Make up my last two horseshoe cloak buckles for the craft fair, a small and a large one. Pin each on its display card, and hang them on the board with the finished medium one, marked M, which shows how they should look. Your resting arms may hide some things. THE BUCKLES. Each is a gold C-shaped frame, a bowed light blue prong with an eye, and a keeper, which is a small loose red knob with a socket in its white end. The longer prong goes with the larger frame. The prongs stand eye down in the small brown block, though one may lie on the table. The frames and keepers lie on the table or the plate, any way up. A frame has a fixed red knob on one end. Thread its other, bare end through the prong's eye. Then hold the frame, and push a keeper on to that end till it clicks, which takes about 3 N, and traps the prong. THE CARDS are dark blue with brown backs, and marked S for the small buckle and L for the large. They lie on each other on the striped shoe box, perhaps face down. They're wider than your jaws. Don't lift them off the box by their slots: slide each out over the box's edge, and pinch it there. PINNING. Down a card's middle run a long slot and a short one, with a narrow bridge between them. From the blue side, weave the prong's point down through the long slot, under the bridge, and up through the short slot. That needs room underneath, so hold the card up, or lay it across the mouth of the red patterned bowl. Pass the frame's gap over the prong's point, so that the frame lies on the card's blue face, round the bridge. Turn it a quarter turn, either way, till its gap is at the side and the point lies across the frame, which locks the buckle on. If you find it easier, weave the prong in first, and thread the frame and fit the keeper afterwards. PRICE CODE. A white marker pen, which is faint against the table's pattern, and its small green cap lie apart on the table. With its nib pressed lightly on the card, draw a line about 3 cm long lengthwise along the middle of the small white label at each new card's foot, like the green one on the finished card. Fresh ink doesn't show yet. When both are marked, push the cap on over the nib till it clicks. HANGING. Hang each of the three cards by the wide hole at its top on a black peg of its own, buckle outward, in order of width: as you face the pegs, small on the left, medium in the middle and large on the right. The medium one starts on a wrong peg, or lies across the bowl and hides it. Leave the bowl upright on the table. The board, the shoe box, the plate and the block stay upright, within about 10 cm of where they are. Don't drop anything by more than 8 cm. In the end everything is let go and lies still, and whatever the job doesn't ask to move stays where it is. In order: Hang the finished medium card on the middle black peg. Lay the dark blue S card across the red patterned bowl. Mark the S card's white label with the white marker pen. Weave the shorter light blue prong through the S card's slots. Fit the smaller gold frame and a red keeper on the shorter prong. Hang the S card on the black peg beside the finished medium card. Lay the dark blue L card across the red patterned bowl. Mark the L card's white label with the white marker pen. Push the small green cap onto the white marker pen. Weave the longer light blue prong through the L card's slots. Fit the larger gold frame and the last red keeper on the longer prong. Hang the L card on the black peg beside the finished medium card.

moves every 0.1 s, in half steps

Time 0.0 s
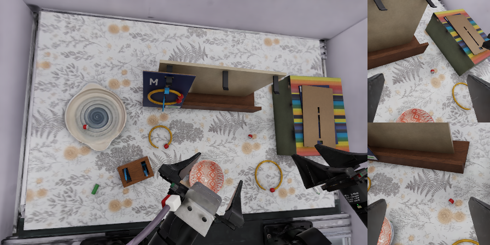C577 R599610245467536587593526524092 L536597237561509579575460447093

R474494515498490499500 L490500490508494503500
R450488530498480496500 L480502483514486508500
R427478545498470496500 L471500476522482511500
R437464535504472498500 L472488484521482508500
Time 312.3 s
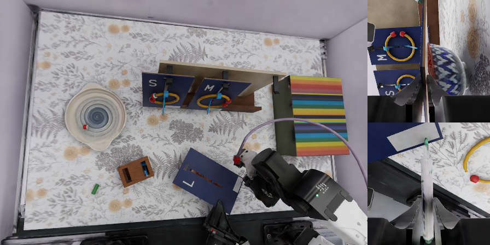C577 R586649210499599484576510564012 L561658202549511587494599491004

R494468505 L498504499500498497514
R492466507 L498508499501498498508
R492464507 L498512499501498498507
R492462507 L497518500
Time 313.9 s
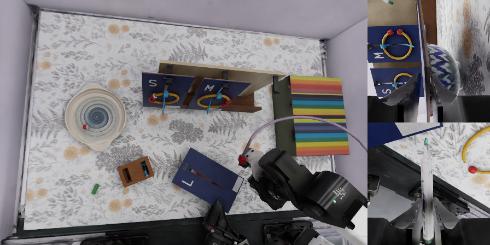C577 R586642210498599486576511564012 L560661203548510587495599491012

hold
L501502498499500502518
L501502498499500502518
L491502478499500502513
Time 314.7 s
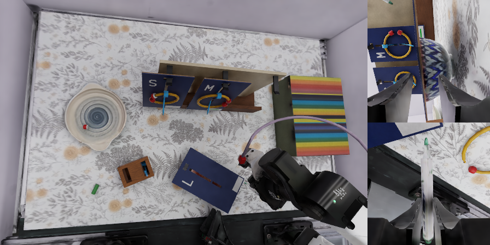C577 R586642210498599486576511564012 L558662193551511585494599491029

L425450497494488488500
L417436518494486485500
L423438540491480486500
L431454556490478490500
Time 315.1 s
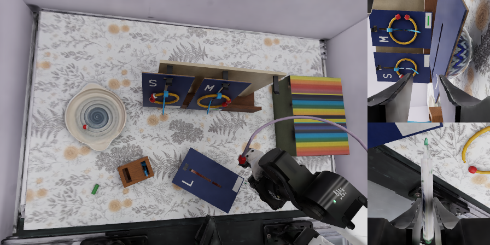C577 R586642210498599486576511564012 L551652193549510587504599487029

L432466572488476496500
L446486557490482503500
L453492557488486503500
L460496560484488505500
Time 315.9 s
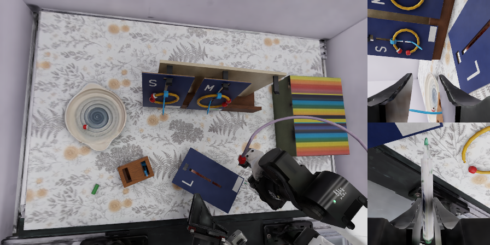C577 R586642210498599486576511564012 L537641214528518594516596477029

L467484568476490492500
L476484552482492491500
L477484548482494491500
L470488547479496492500
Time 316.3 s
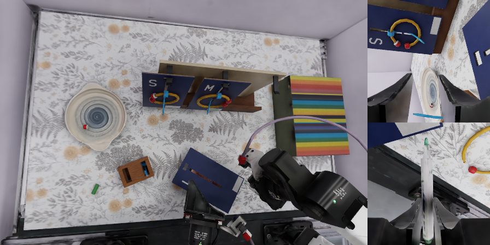C577 R586642210498599486576511564012 L533638223521523595522594472029

L456482559476492489500
L467480545481494489500
L468482536481496489500
L462490534477498491500
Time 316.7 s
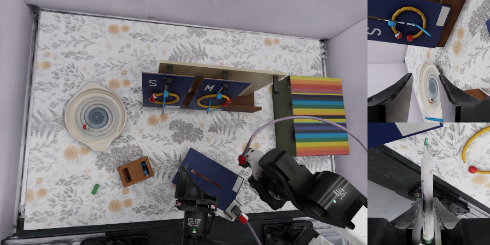C577 R586642210498599486576510564012 L525634232515530594529590466029

L447486545475494487500
L457484535481494486500
L458486526479498485500
L455492521476498485500
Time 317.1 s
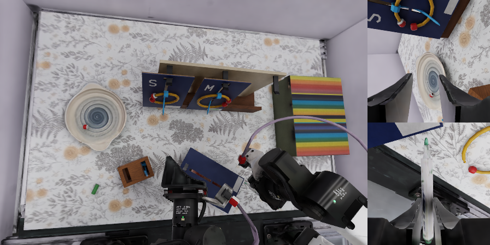C577 R586642210498599486576510564012 L517631239510536593536586463029

L435488527473494483500
L451486519481496486500
L454494508478498483500
L450504500475498484500
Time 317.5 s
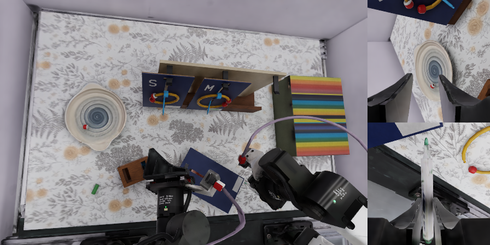C577 R586642210498599486576510564012 L506628244506545589543579457029

L433502503471494481500
L421504496469490477500
L426512485468490476500
L444518478469494477500
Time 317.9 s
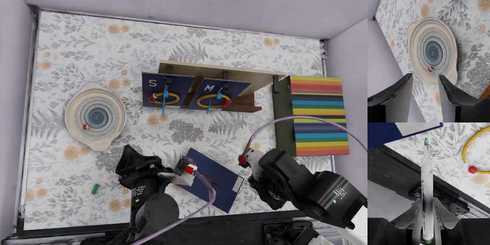C577 R586642210498599486576510564012 L490628245499556583554570453029

L448530469465494477500
L449538462463492475500
L461532466469494477500
L463542460467492478500
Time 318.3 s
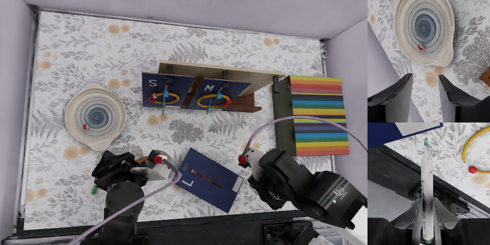C577 R586642210498599486576510564012 L480632243497567575563560450029

L466548455465492477500
L474542461471492479500
L472548454467490478500
L477550451466490475500
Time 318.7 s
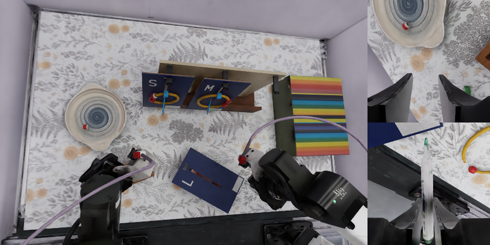C577 R586642210498599486576510564012 L472639237496578563571546447029

L484544458471492479500
L479548452469488477500
L485550446468488476500
L490544453472490477500
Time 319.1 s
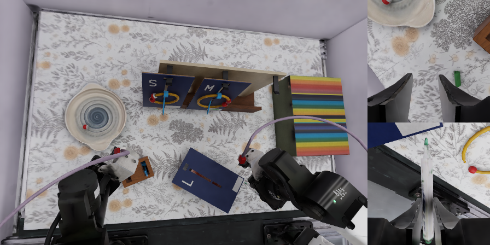C577 R586642210498599486576510564012 L467644232497585553579535449029

L488552442468488476500
L495556436467488473500
L497550443472490477500
L504554438471490476500
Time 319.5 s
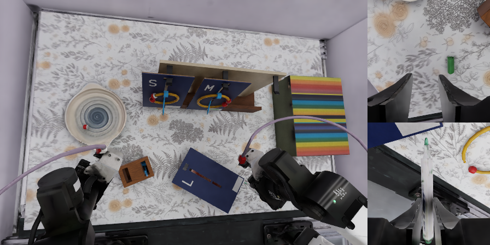C577 R586642210498599486576510564012 L461651225498591541586522455029

L509552437471492476500
L510552436469492475500
L512546444474494478500
L519544454478498479500
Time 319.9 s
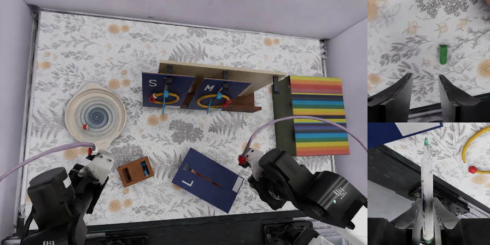C577 R586642210498599486576510564012 L459656220501595531590512459029

L521540461484500481500
L522540467486500482500
L521536468488500483500
L521534475489500484500
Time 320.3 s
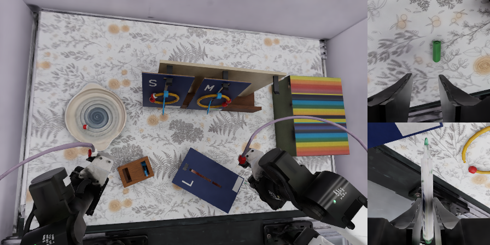C577 R586642210498599486576510564012 L459659217504597526591507459029

L519532477492498484500
L518532479494498485500
L519528481494498485500
L519522484495500486500
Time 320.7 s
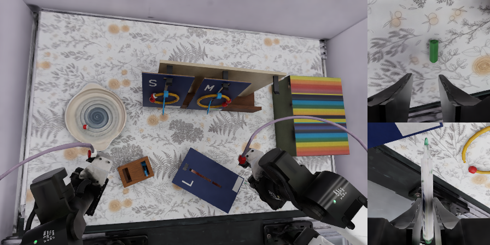C577 R586642210498599486576510564012 L459662215505597523592505461029

L520516487497500488500
L520514487497500488500
L518514486497500488500
L519514484497500488500
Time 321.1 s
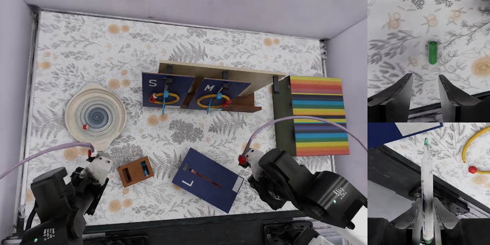C577 R586642210498599486576510564012 L460663215506597523592504461029

L518512486496500489500
L513506492498502493500
L508500496
L505500496
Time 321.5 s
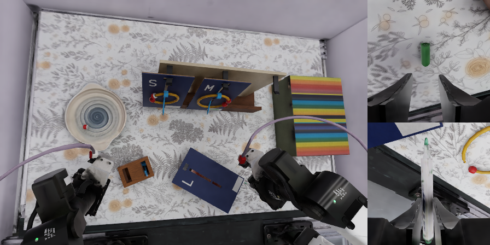C577 R586642210498599486576510564012 L461664214510597523592500461029

L504500495
L502500494
L501500496
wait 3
L499516504
L500530507
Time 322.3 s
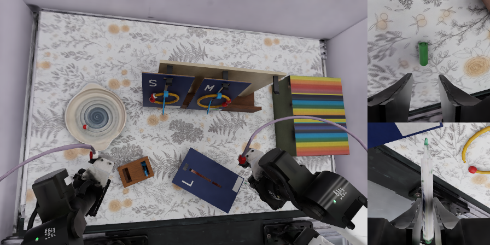C577 R586642210498599486576510564012 L462665213510597521592499461029

L500538510
L496528515
L495522524506500502500
L494518525508500503500
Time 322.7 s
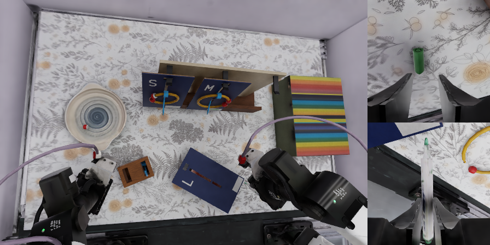C577 R586642210498599486576510564012 L462669213511597519592497460029

L495520524506500502500
L497520520506498502500
L497518520506498502500
L497518520506498502500
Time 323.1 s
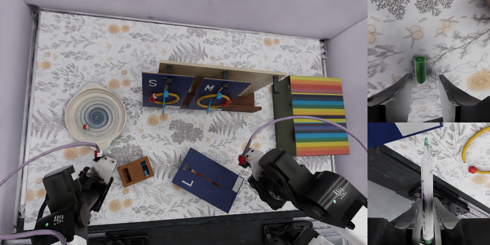C577 R586642210498599486576510564012 L462673214511597520591497460029

L497516520506498502500
L499510519506498502500
L498504516506498502500
L496502515
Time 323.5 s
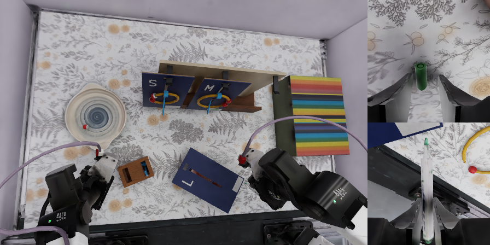C577 R586642210498599486576510564012 L462674215511597520591498459029

L498502513
L499502512
L498502509
L498500506
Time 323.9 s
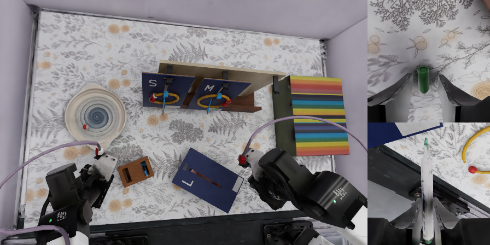C577 R586642210498599486576510564012 L462674216511597522591499460029

hold
hold
hold
hold
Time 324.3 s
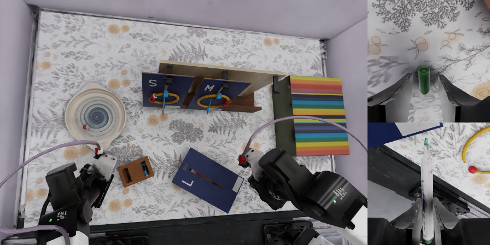C577 R586642210498599486576510564012 L462675216511597522592499460029

L498500499499500502480
L500500500499500502480
L500500500499500502485
hold
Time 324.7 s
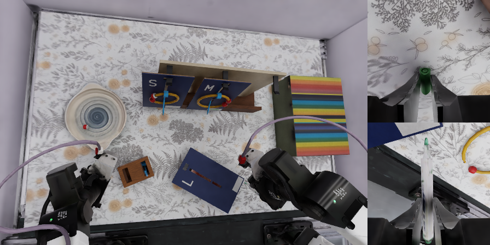C577 R586642210498599486576510564012 L462675216510597522592499460012

hold
hold
L497498500500500500488
L497498500500500500488
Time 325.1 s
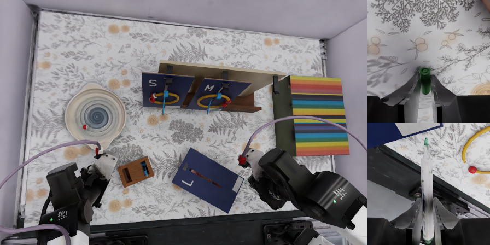C577 R586642210498599486576510564012 L462675216510597522592499460011

L497498500500500500489
L499498502
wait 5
R470498500507508508490 L502472504
R441494499511518516490 L507444508500498500490
R437494501511520518490 L506440509
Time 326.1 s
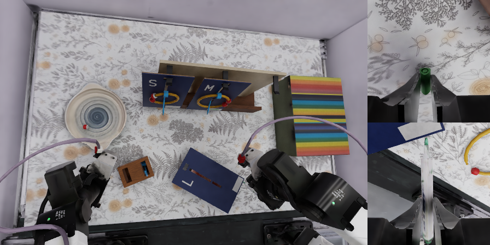C577 R583643210497599488579510561012 L462671217510597522592499460011

R423490500513524522490 L520434520502490494490
R417484501514526525490 L535436523500482487490
R416482500514526528490 L543438527498478483490
R411478499515528531490 L551440538497474480490
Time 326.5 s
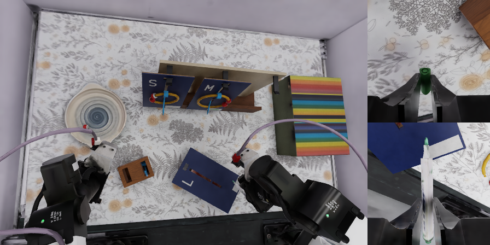C577 R573643210489599495584512553012 L465661223511596524594498465011

R410476501515528531490 L559448541495472476490
R412474502515530531490 L564454545495472474490
R409474502513528532490 L567456550496472475490
R408472504515530534490 L568458553496470475490
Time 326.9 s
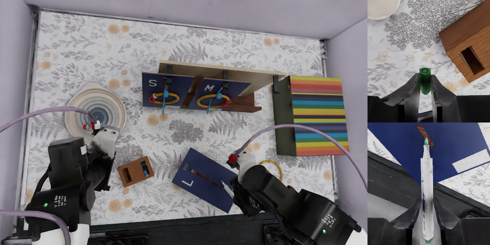C577 R563642210479598502589518542012 L473654231516596524596490476011

R408470507515530534490 L567460554496470475490
R408468507517530535490 L570464557496470475490
R407468508518530533490 L573466556496470475490
R411468509518530533490 L575468553496472475490
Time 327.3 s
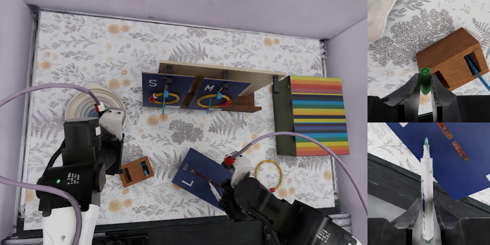C577 R551640209469595510591526532012 L482650241521594525597481488011

R413466510518530533490 L581468548495472474490
R412466512517532535490 L588468543493472472490
R416466512515530534490 L587468537493474472490
R414466511515530534490 L593466519490474473490
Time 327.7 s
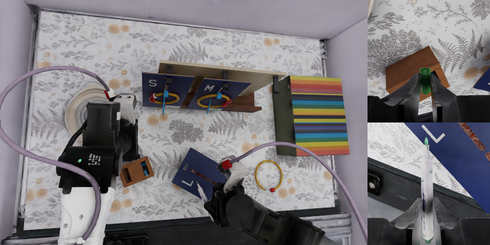C577 R540638209461590520591535522012 L493646248528593525596472499011

R412468512515530534490 L594466500486474472490
R414472511515530534490 L593464489486474472490
R416474512515530534490 L585466473483476475490
R422478514515528531490 L572468464482480477490
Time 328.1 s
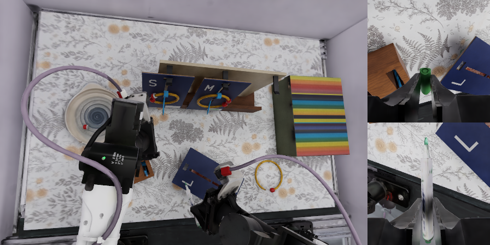C577 R530634208453583530588546513012 L506643247534592522592463511011

R429486515513526527490 L560468460484482478490
R439492515511522523490 L551466461489486482490
R452498514508518516490 L537466470494488485490
R468498513506512512490 L529468467497492488490
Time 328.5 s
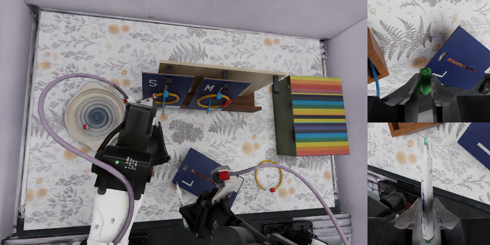C577 R524633209449578537585552507012 L512641243537591518589460519011

R477498511506508509490 L522474467498494489490
R481496509507504508490 L518478466499496492490
R482498507505502506490 L516482465499498492490
R484498505505502506490 L515484466498500493490
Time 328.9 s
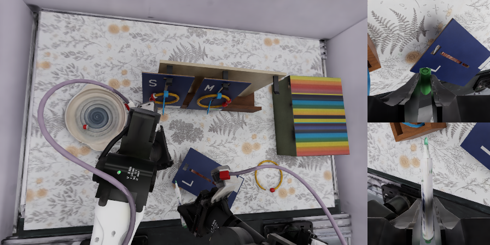C577 R522633210449577539584554505012 L514639240539591518588458522011

R485500504504500505490 L513488465498500493490
R490502503 L513488465499500494490
R496506502 L512488467499500494490
R500508500 L511488476
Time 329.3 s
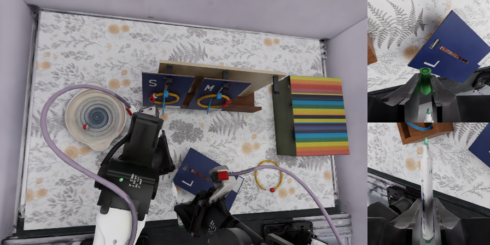C577 R520632210447575540583556506012 L515639237539590517588458522011

R504508498 L509490482
R506508499 L505492484
R507508498 L505492484
R504506498 L505492484
